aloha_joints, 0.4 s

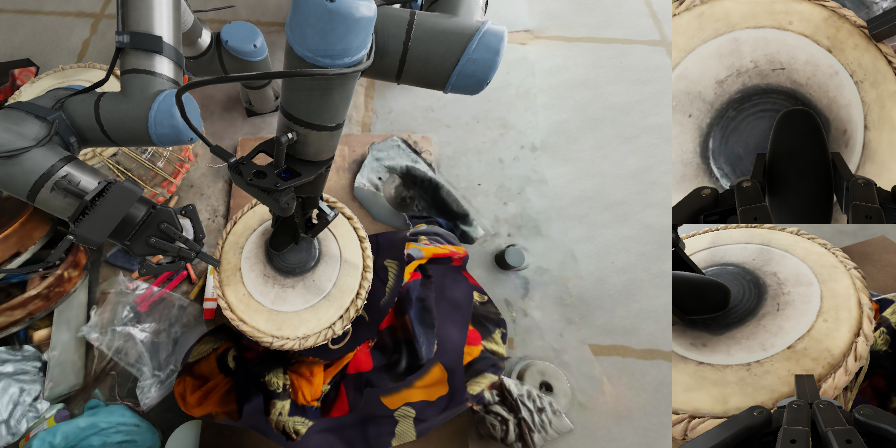R joints -104 -105 -95 -42 133 -52, 651 -397 337, 51 57 -64, 74 -67 0, 0. L joints -118 -121 -60 -64 80 19, 633 -261 344, 29 -35 -89, -76 -65 0, 45. Camera 786 -218 778, -31 8 -95, 26 97 0
[-2.062, -2.116, -1.039, -1.113, 1.404, 0.323, 0.51, -1.815, -1.826, -1.654, -0.726, 2.315, -0.901, 0.00]

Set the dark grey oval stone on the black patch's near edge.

[-2.067, -2.100, -1.059, -1.105, 1.406, 0.320, 0.05, -1.815, -1.826, -1.654, -0.726, 2.315, -0.901, 0.00]
